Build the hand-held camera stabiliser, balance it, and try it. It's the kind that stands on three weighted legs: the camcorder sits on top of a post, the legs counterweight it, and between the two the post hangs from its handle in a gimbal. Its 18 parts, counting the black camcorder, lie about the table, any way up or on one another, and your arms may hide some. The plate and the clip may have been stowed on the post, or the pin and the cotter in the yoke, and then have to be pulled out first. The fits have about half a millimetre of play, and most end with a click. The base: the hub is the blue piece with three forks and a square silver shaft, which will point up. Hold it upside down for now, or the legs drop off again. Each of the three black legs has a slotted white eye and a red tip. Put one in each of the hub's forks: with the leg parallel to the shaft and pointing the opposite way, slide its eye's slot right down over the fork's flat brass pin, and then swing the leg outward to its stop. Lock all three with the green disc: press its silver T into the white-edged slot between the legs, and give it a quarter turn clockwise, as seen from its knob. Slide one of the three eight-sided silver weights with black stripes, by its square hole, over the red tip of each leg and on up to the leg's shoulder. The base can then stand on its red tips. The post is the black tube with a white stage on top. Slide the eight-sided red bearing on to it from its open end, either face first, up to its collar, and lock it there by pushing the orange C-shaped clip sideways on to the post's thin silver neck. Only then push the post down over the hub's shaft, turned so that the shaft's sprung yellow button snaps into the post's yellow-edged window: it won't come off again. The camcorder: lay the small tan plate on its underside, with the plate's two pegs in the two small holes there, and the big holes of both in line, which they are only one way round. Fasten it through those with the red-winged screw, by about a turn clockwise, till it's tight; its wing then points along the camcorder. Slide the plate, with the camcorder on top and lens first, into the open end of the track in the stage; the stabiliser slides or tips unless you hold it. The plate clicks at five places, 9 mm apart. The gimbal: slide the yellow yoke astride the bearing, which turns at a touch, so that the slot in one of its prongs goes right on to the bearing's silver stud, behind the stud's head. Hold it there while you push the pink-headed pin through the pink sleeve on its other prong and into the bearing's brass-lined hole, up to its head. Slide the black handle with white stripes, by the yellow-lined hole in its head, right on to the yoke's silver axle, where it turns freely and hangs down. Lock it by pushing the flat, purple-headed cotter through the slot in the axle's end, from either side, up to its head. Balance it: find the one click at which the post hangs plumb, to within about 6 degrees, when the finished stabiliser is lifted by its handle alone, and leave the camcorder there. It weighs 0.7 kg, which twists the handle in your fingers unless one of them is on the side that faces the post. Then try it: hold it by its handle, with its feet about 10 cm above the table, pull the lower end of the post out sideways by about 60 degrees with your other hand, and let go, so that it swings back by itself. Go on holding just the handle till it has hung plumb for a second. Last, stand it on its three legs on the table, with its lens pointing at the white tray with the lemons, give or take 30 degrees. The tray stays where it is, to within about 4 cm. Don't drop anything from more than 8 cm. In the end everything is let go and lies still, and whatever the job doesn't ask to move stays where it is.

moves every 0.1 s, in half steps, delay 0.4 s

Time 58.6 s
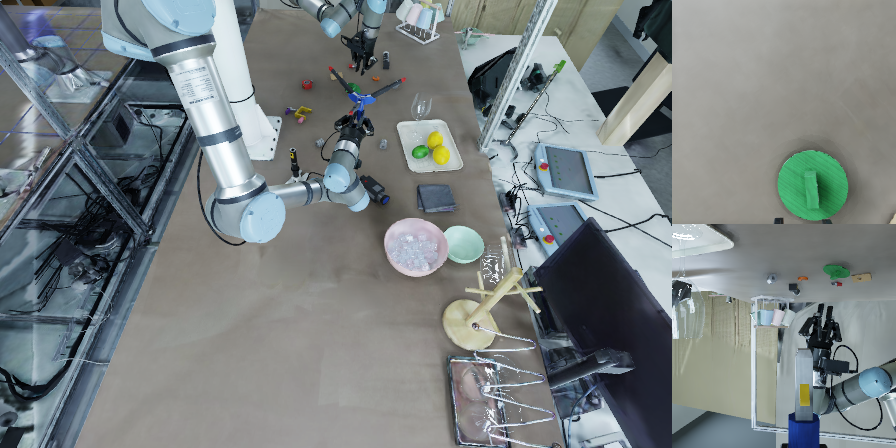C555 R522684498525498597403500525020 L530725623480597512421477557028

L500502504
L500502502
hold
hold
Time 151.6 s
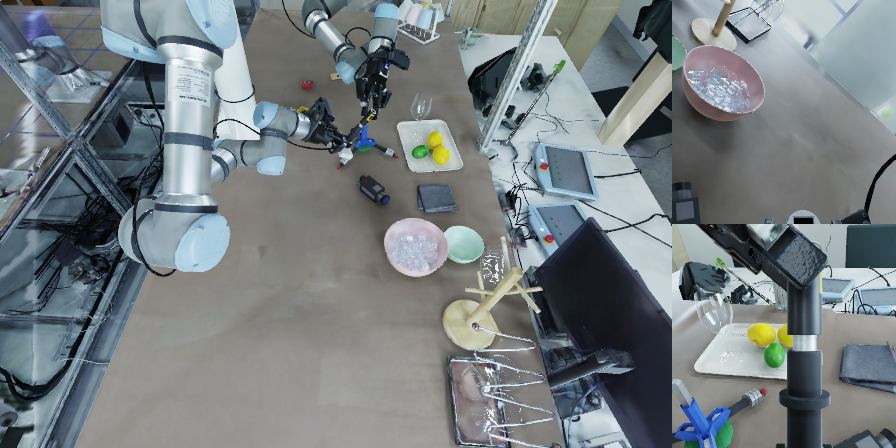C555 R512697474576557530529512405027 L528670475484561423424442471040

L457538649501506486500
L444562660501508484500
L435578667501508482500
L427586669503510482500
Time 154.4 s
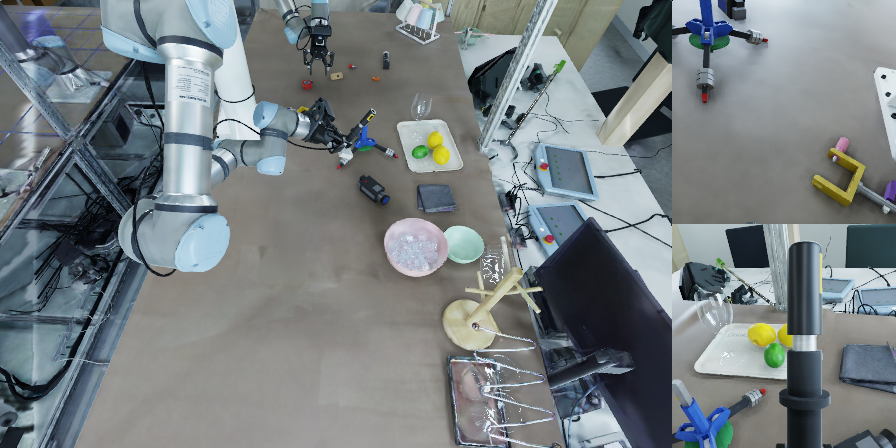C555 R512697474576557530529512405027 L480724615498571429401488491063

L444560650501508486500
L459542609501506490500
L475528572501504492500
L485514541
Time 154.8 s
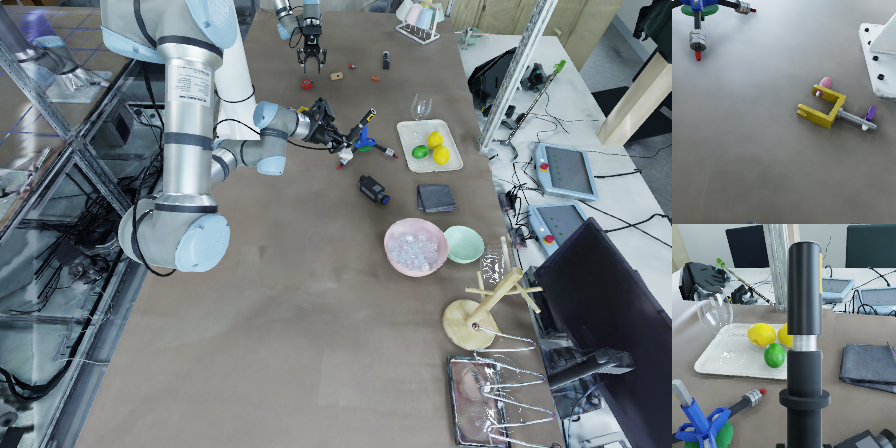C555 R512697474576557530529512405027 L471733636501571430400496494063

L491508523
L495504512
L499502508
L498500504
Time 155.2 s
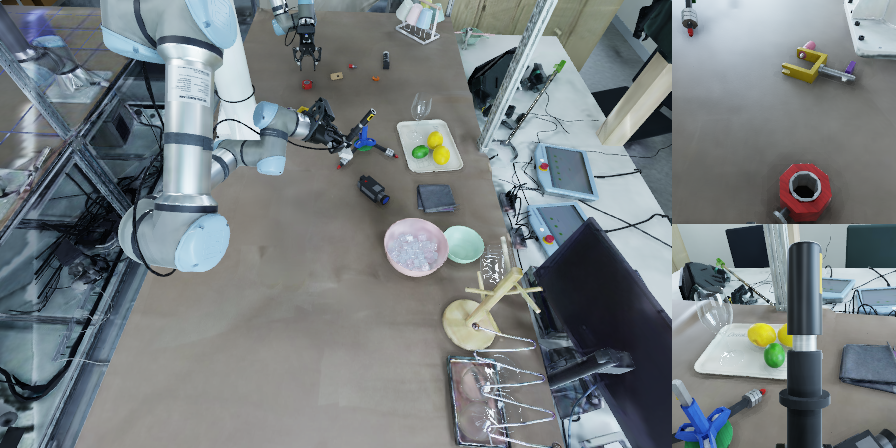C555 R512697474576557530529512405027 L467738649503571430400500496063

hold
hold
hold
hold
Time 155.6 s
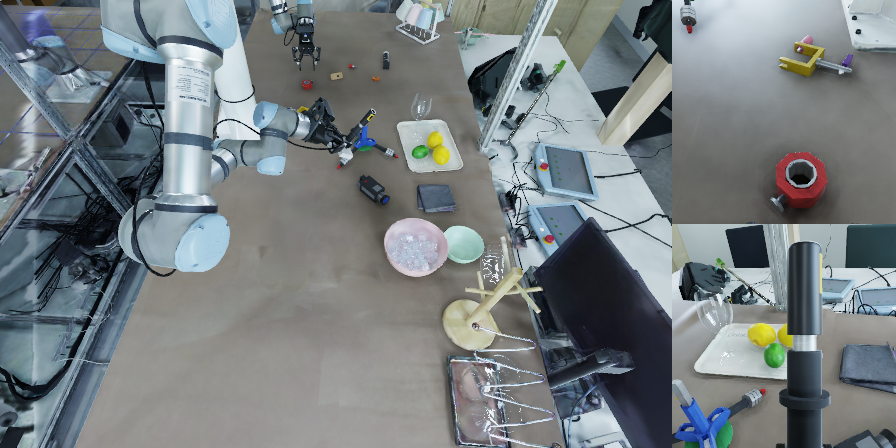C555 R512697474576557530529512405027 L466739650503571430400501497063

hold
L500512464498496502500
L500524434498492502500
L500536414498490502500
L500544406498490502500
L501548416498492500500
L501550426
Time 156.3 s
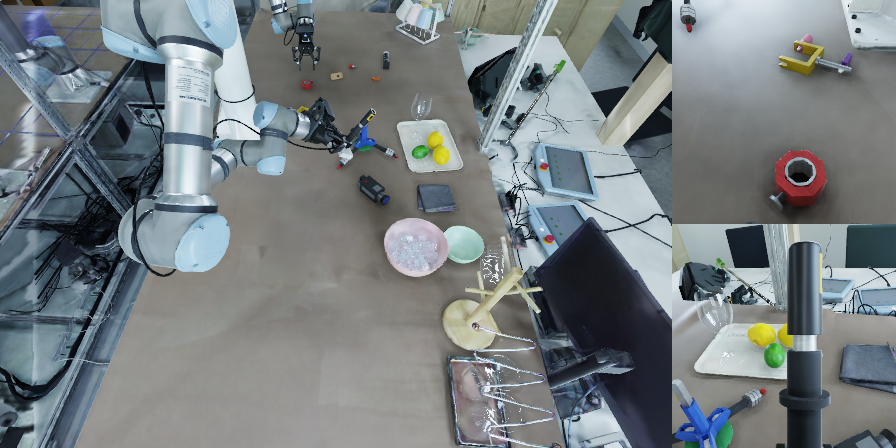C555 R512697474576557530529512405027 L466739649503572430400501496063

L503540448
L502528466
L501518480
L501510490
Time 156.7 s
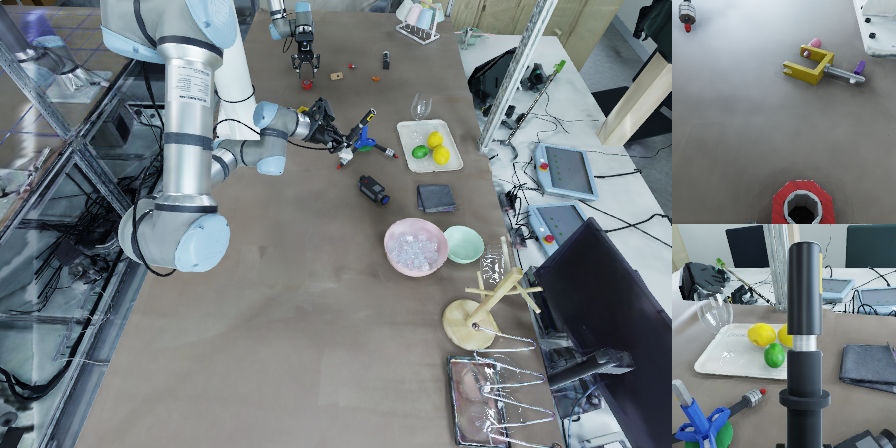C555 R512697474576557530529512405027 L466744639505571430400500492063

L500506496
L500504498
hold
hold
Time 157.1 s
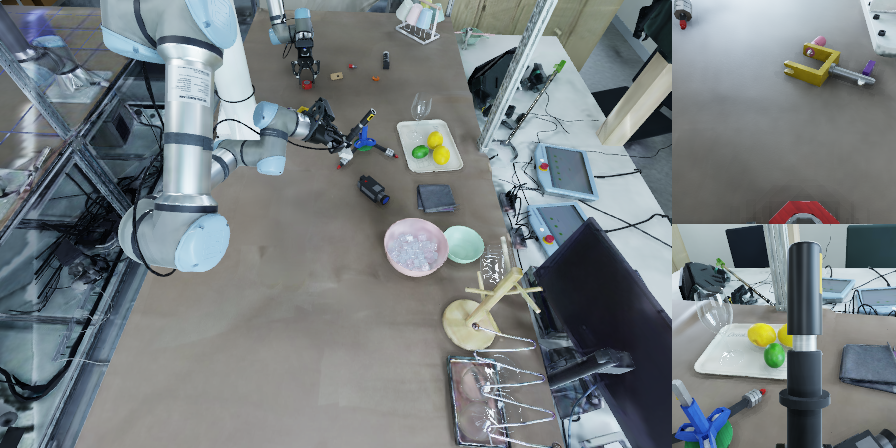C555 R512697474576557530529512405027 L466748634506571430400500491063

hold
hold
hold
L500498502500500500460
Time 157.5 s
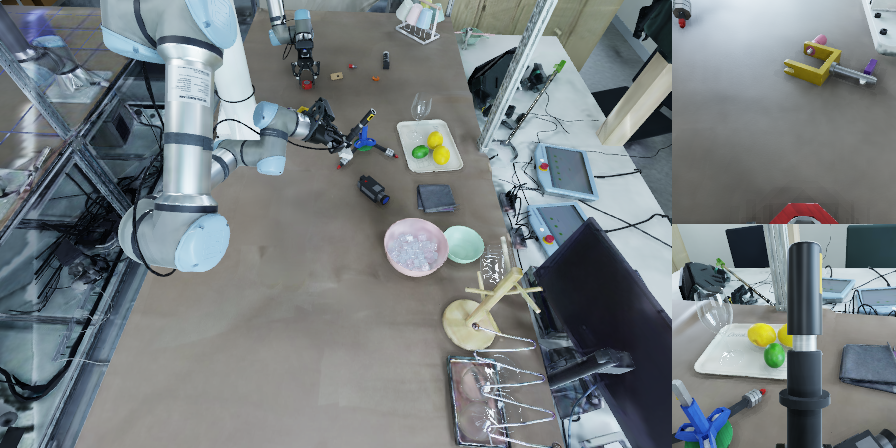C555 R512697474576557530529512405027 L466748634506571430400500491063

L500498502500500500460
L500498502500500500460
hold
L500498500500500500460
L500500500500500500460
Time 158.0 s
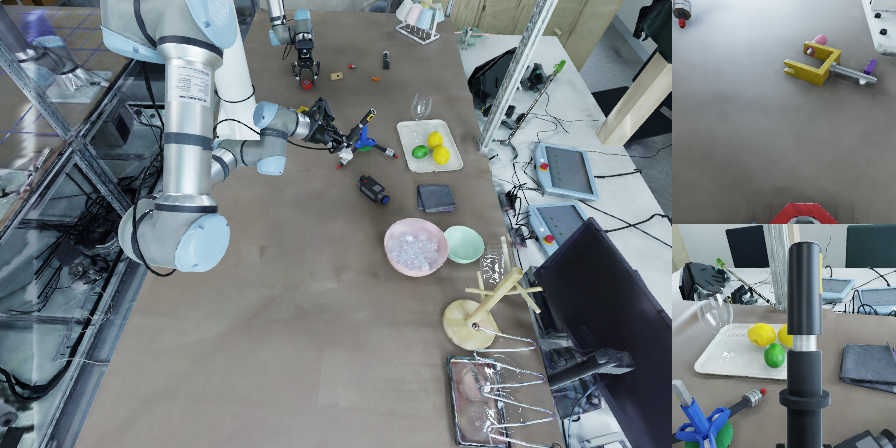C555 R512697474576557530529512405027 L466748634506571430400500491063

L502500500500500500460
L502500500500500500460
hold
hold
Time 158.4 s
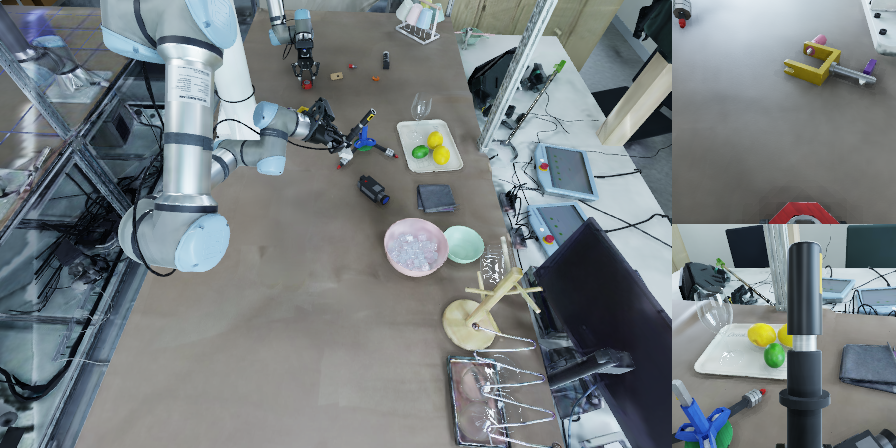C555 R512697474576557530529512405027 L466748634506571430400500491047

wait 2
L500478498
L500454498
L507422486500498502490
L515402477500496504490
L533394446501494510490
L549396419503490512490
L567400389503486516490
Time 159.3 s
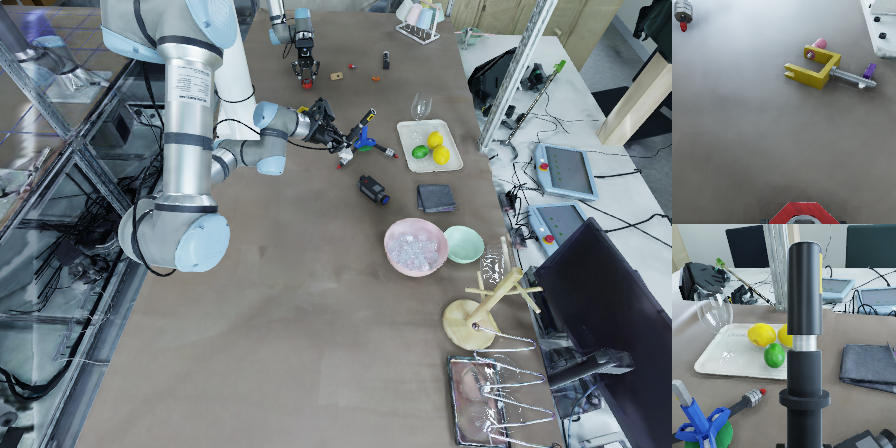C555 R512697474576557530529512405027 L467745634506571430400500491047

L578406367503484520490
L584408348501482520490
L588408340501482522490
L590406336501482522490
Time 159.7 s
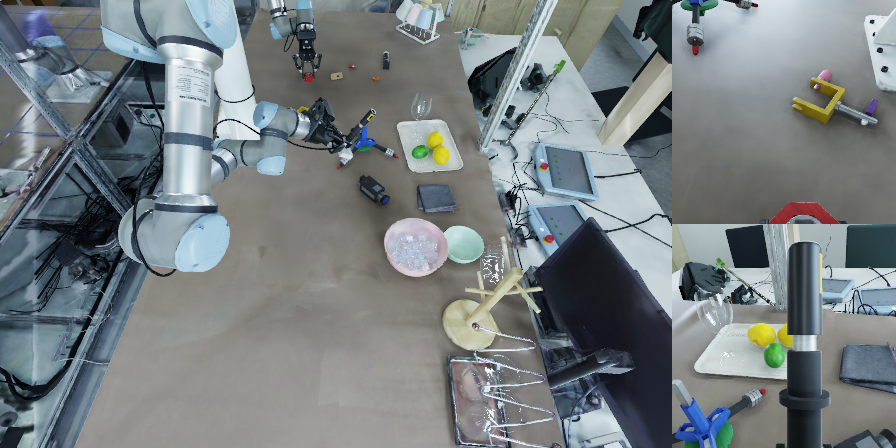C555 R512697474576557530529512405027 L471733627506572430401496488047

L590406334503482522490
L587404332503482522490
L585404332503482520490
L583404330503482520490
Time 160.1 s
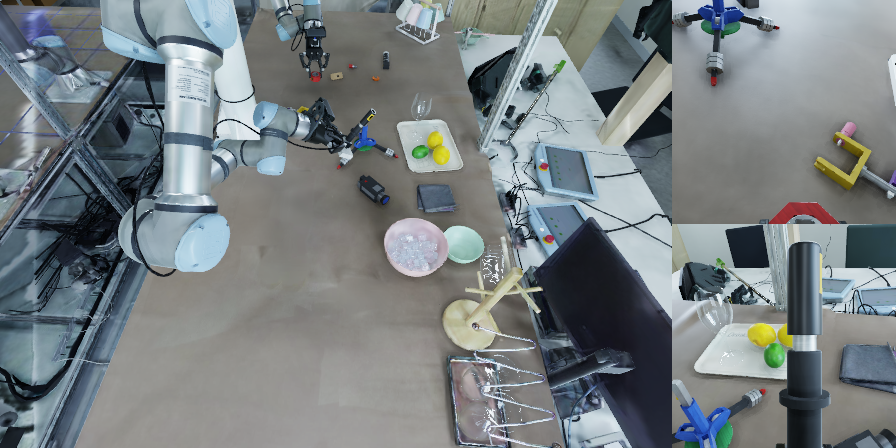C555 R512697474576557530529512405027 L481722608505573432403488481047

L583404330501482520490
L581404328501482520490
L579404329501482520490
L579406327501482520490
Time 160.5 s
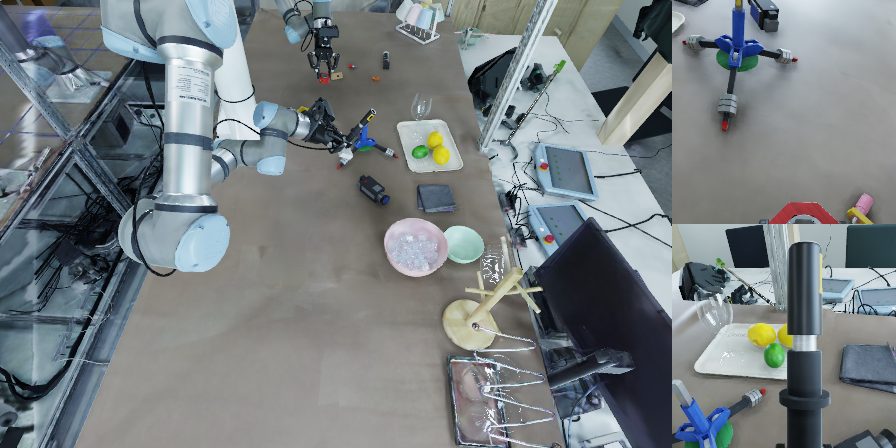C555 R512697474576557530529512405027 L492711588503574433406480473047

L579410327503482520490
L577412327503484520490
L577412325503484520490
L575412323503484518490
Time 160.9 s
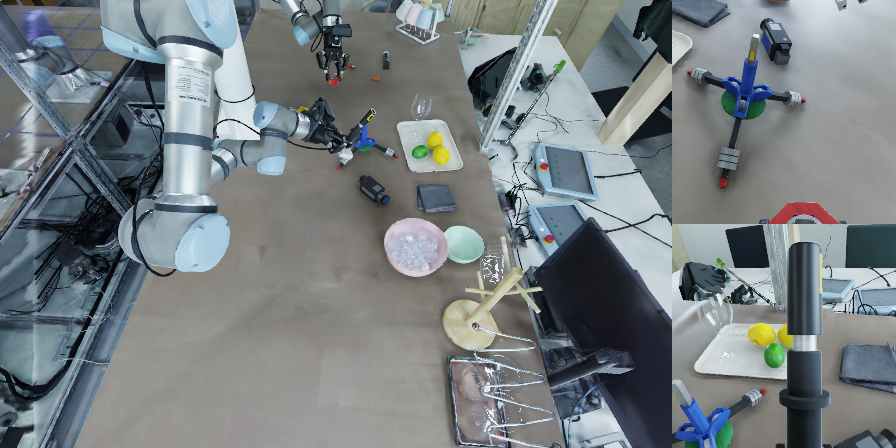C555 R512697474576557530529512405027 L502700567502575434410472466047

L575414323503484518490
L573414321503484518490
L573414321503484518490
L571416321503484518490
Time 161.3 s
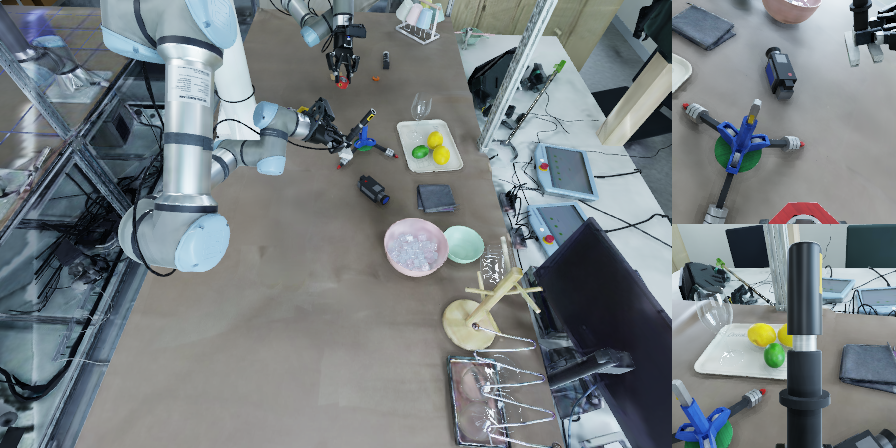C555 R512697474576557530529512405027 L511690546500576435415465459047

L571416319501484518490
L571416319501484518490
L568418317501484518490
L567420321503484518490
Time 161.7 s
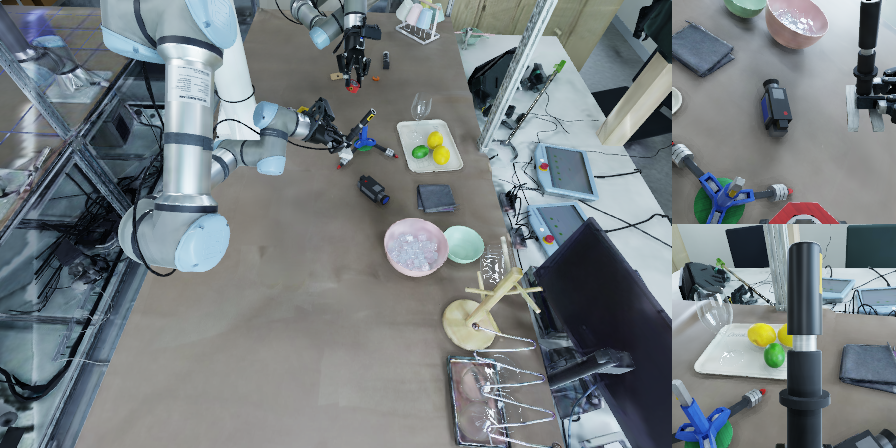C555 R512697474576557530529512405027 L520680525499577436421460453047

L563422326503486516490
L556430344503488514490
L549438363503488512490
L539450385501490510490
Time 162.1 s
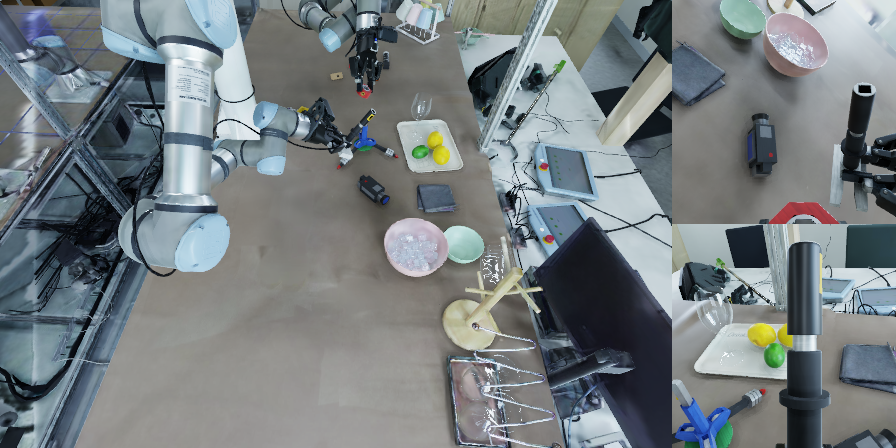C555 R512697474576557530529512405027 L529670503498577436428454448047

L532458404501492508490
L517478425500494506490
L504494442500496506490
L491510460
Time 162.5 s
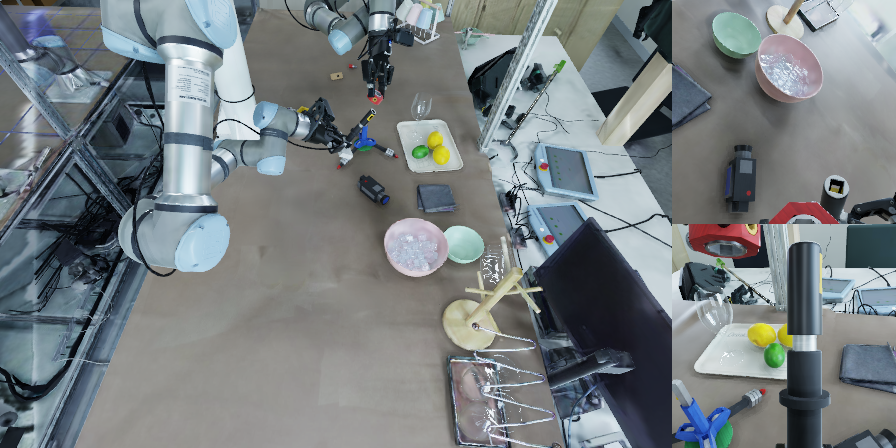C555 R512697474576557530529512405027 L535663485496578437433451444047

L480524473
L481524483
L485518489
L490512493
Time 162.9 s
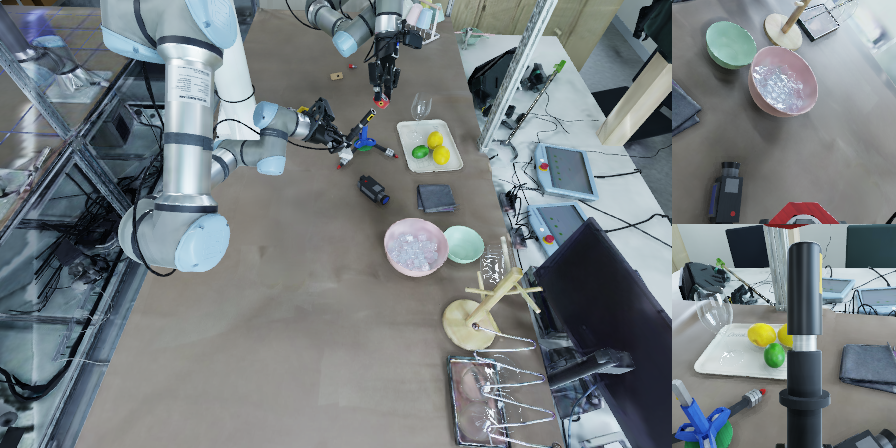C555 R512697474576557530529512405027 L538660476496578437436450442047

L494508496
L496506498
L496504498
L498504500
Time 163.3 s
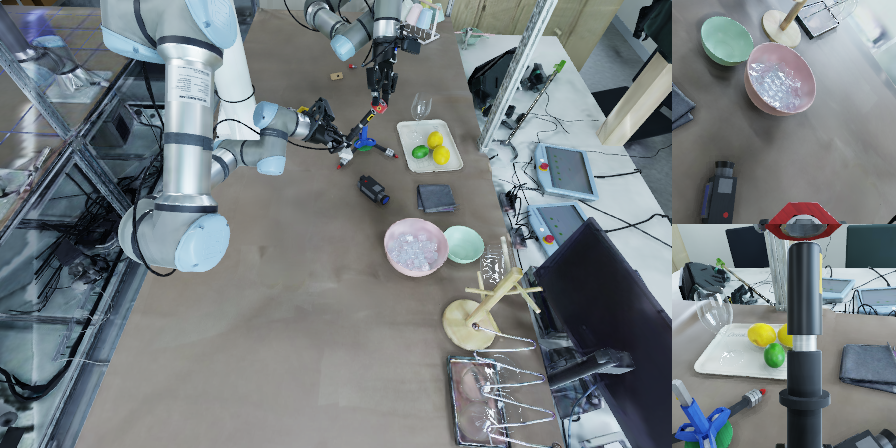C555 R512697474576557530529512405027 L536662474496577437437449442047

L498504500
hold
hold
hold
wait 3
